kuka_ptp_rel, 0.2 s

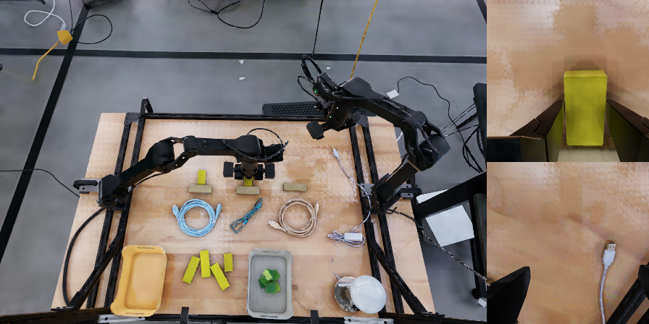R joints -51 93 73 -69 1 14, 227 -284 138, 1 0 -100, 44 -90 1, 80. L joints 14 144 119 -66 0 -77, 99 -7 14, -1 1 -100, 0 -100 -1, 28. Camera -298 11 1043, 41 0 -91, 2 -100 1

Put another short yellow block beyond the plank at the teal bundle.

L: PTP_REL {A1 -0.02, A2 0.10, A3 0.21, A4 -0.11, A5 0.01, A6 0.05}
L: GRIP(41.7)
